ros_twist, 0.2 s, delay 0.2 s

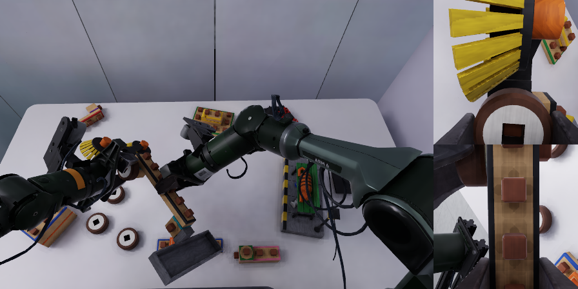R 244 63 187, -20 76 -62, 42 -51 -75, 31. L 281 156 195, 61 -34 -72, 49 -55 68, 51. Camera 2 -33 704, 55 -1 -83, -2 -100 0

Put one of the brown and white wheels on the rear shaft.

right_twist: {linear: {x: 0.031, y: -0.016, z: -0.038}, angular: {x: -0.10, y: -0.03, z: -0.13}}
right_gripper: {position: 0.000}
left_twist: {linear: {x: 0.004, y: 0.002, z: 0.017}, angular: {x: -0.05, y: -0.07, z: 0.00}}
left_gripper: {position: 0.010}
